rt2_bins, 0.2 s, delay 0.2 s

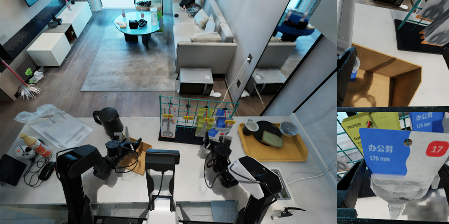R 408 -247 284, 97 -5 -24, -12 -95 -28, 83. L 398 195 222, 88 -28 -38, -12 -91 39, 100. Camera -43 -19 1051, 62 2 -79, 6 -100 1

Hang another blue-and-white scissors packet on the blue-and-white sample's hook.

0 131 115 130 109 126 133 147 132 140 122 153 121 116 0
